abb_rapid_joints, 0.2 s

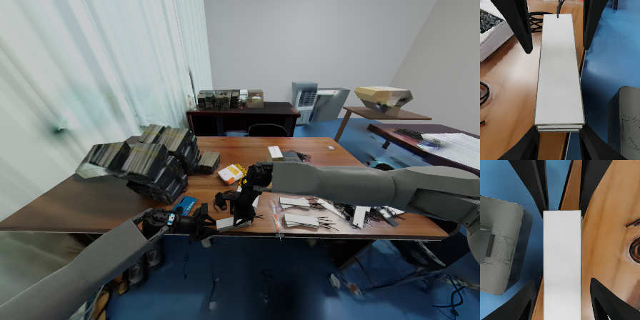R joints -84 -35 94 110 -43 -50 47, 448 79 51, -15 40 -90, 97 22 -6, 49. L joints 1 63 -20 -123 34 25 45, 430 153 15, 19 -82 -54, -98 -22 -1, 35. Torso joints -520. Base. Camera 154 60 534, 82 -1 -58, -1 -100 0
T_ROB_R: MoveAbsJ [-83.6,-34.9,94.3,109.8,-43.0,-50.3,46.9], vmax, fine, tool0;
T_ROB_R: g_MoveTo 48.6;
T_ROB_L: MoveAbsJ [1.5,62.8,-19.5,-122.5,34.1,25.1,45.4], vmax, fine, tool0;
T_ROB_L: g_MoveTo 34.6;
Set_torso [-520.0];
Set_base [0.0,0.0,0.0];

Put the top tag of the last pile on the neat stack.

T_ROB_R: g_MoveTo 49.7;
T_ROB_L: g_MoveTo 27.2;
